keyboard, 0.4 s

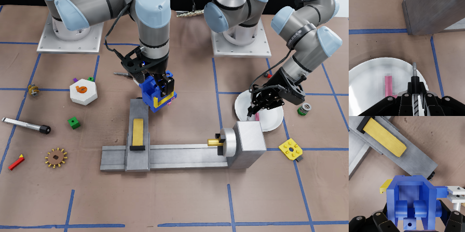R -26 652 474, 0 100 1, -66 0 75, 77. L 317 729 445, -44 87 -24, -90 -41 16, 15. Camera 792, 5 87 49, 100 -5 0

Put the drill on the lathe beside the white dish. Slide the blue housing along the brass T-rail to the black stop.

R> a10 f1 s4 q8 x40 L> a18 f5 s3 k5 e6 l2 x14
